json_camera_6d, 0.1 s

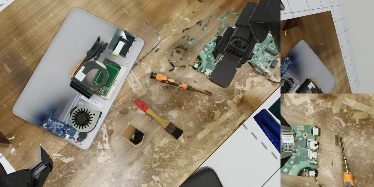R 232 -94 959, 0 23 97, -87 -47 11, 38. L -269 130 765, -27 -60 75, 95 -31 9, 107. Camera 944, 0 -24 -97
{"right": {"position": [0.232, -0.094, 0.959], "rotation": [-0.487, 0.849, -0.205, -0.873, -0.474, 0.112], "gripper": 0.038}, "left": {"position": [-0.269, 0.130, 0.765], "rotation": [-0.175, -0.737, -0.653, 0.946, -0.308, 0.095], "gripper": 0.107}}

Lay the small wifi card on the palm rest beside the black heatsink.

{"right": {"position": [0.235, -0.090, 0.964], "rotation": [-0.491, 0.847, -0.203, -0.871, -0.477, 0.115], "gripper": 0.038}, "left": {"position": [-0.269, 0.130, 0.765], "rotation": [-0.175, -0.737, -0.653, 0.946, -0.308, 0.095], "gripper": 0.107}}
